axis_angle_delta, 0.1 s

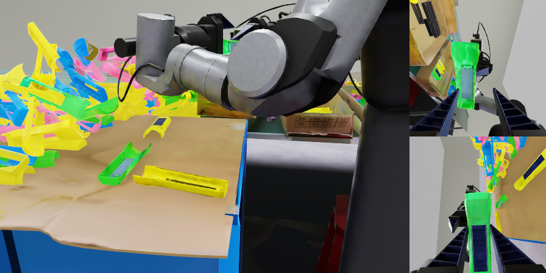R 338 -134 218, 45 89 -12, 5 -15 -99, 41. L 327 -82 236, -9 -100 5, 1 5 100, 64. Camera 25 683 261, 42 -85 -32, -90 -44 0

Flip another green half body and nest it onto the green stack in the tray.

right position: -3.8 -7.0 -3.3; rotation: -0.98 -0.17 -0.05 19.8; gripper: 2.5
left rotation: 0.07 0.76 -0.64 0.1; gripper: 6.4
